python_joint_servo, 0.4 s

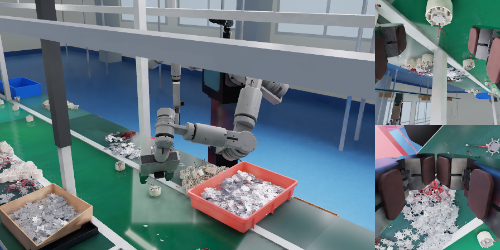R joints -12 90 21 -103 83 112 -63, 248 -104 159, -1 2 -100, 34 94 1, 18. L joints -125 -57 107 -77 -84 101 -102, 502 336 102, -10 -70 -70, 99 -14 0, 100. Camera 857 1739 889, -32 -88 -34, -94 34 0
right.servo_j([-0.203, 1.565, 0.369, -1.801, 1.449, 1.958, -1.093])
right.gripper.move(0.018)
left.servo_j([-2.189, -0.997, 1.861, -1.351, -1.474, 1.770, -1.782])
left.gripper.move(0.100)

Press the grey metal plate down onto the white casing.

right.gripper.move(0.017)
left.servo_j([-2.192, -0.995, 1.860, -1.350, -1.475, 1.772, -1.784])
left.gripper.move(0.099)
